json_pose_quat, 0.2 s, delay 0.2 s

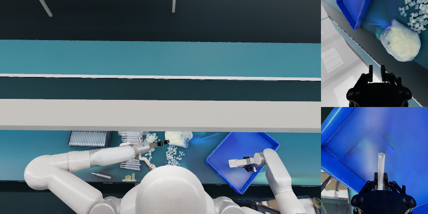R 229 -497 78, 1 0 -100, 100 7 1, 12. L 335 -5 228, 35 -77 -54, 13 61 -78, 18. Camera 67 26 1244, 43 0 -90, 1 -100 0
{"right": {"position": [0.229, -0.497, 0.078], "rotation": [0.004, 0.683, 0.730, 0.001], "gripper": 0.012}, "left": {"position": [0.335, -0.005, 0.228], "rotation": [0.187, -0.019, 0.877, -0.443], "gripper": 0.018}}

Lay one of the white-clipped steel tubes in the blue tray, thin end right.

{"right": {"position": [0.223, -0.498, 0.077], "rotation": [-0.002, 0.687, 0.727, 0.001], "gripper": 0.000}}
